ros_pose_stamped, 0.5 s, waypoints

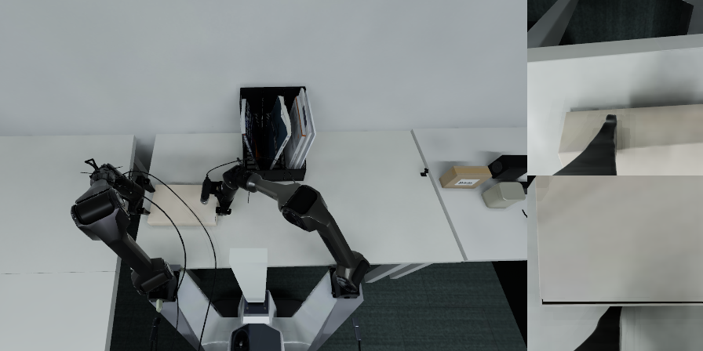R 284 126 24, 2 30 -95, 100 -2 1, 78. L 287 395 40, 2 -25 -97, 100 -3 3, 83. Camera -157 -16 976, 51 -2 -86, -2 -100 1
right_pose: {position: {x: 0.2843, y: 0.1261, z: 0.0235}, orientation: {x: -0.706, y: -0.691, z: -0.113, w: 0.104}}
right_gripper: {position: 0.0778}
left_pose: {position: {x: 0.2869, y: 0.3948, z: 0.0404}, orientation: {x: 0.714, y: 0.688, z: -0.079, w: 0.100}}
left_gripper: {position: 0.0826}

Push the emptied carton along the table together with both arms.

right_pose: {position: {x: 0.2609, y: 0.1046, z: 0.0534}, orientation: {x: -0.712, y: -0.682, z: -0.104, w: 0.133}}
right_gripper: {position: 0.0781}
left_pose: {position: {x: 0.2810, y: 0.4184, z: 0.0640}, orientation: {x: 0.712, y: 0.690, z: -0.100, w: 0.083}}
left_gripper: {position: 0.0816}
